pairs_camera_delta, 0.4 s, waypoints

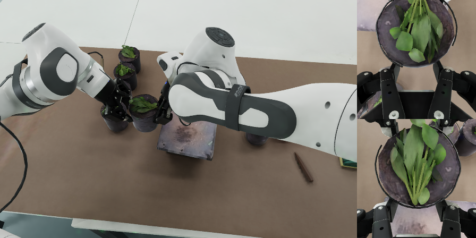R -65 -17 800, -45 46 77, 9 -83 55, 56. L -149 -21 809, 51 51 69, -7 83 -56, 56. Camera 864, -1 -55 -84

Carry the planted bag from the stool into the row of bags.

R: position x=-94 y=+5 z=-11 rotation rx=+0.3 ry=-2.2 rz=+0.7 grip=+1 | L: position x=-53 y=+7 z=-16 rotation rx=+1.1 ry=-0.4 rz=+0.5 grip=+1
